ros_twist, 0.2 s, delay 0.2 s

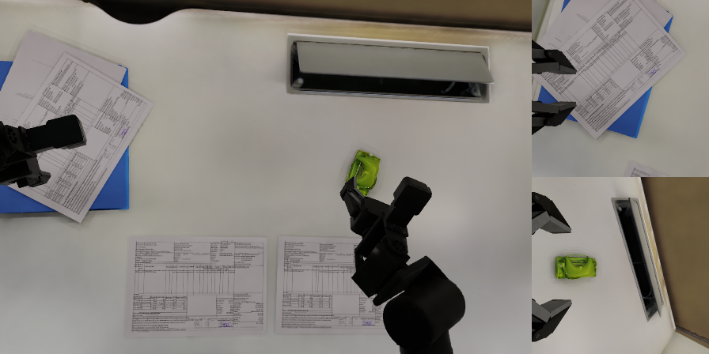R 325 -325 131, 63 -23 -74, -35 -94 0, 90. L 358 315 122, 1 0 -100, -94 -33 -1, 41. Camera 268 -8 950, 9 -12 -99, 2 -99 12

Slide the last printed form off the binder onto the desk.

right_twist: {linear: {x: 0.000, y: 0.000, z: 0.000}, angular: {x: 0.00, y: 0.00, z: 0.00}}
right_gripper: {position: 0.090}
left_twist: {linear: {x: 0.108, y: 0.062, z: 0.002}, angular: {x: 0.02, y: 0.01, z: 0.70}}
left_gripper: {position: 0.042}
